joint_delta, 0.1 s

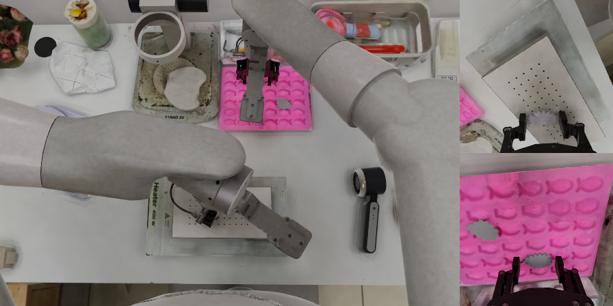R joints 78 -1 -109 -35 -14 -46 59, 525 -37 24, 0 0 -100, 7 100 0, 48. L joints -98 24 104 -125 -30 65 -57, 235 33 163, 0 0 -100, -87 50 0, 44. Camera 146 -9 878, 24 4 -97, 0 -100 -4

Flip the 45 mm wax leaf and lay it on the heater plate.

R497499499501500506499494 L497500504501498492502515
